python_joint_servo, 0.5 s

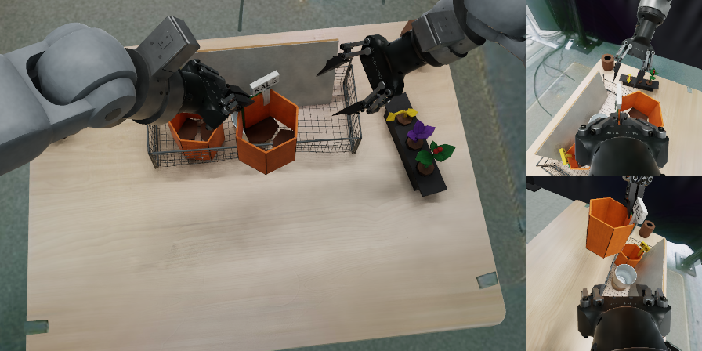R joints -1 44 -52 78 22 6 -59, 521 -100 211, 3 67 -74, 92 27 27, 63. L joints -32 -41 89 -105 -84 30 10, 489 24 281, 25 -57 -78, -91 -41 1, 5. Camera 100 46 1077, 33 -4 -94, -11 -99 0
right.servo_j([-0.013, 0.775, -0.903, 1.357, 0.377, 0.104, -1.022])
right.gripper.move(0.063)
left.servo_j([-0.561, -0.715, 1.554, -1.835, -1.460, 0.520, 0.173])
left.gripper.move(0.005)

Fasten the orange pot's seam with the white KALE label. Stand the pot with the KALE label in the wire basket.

right.servo_j([0.073, 0.839, -0.938, 1.198, 0.277, 0.199, -1.135])
right.gripper.move(0.077)
left.servo_j([-0.572, -0.851, 1.565, -1.790, -1.743, 0.503, -0.102])
left.gripper.move(0.000)
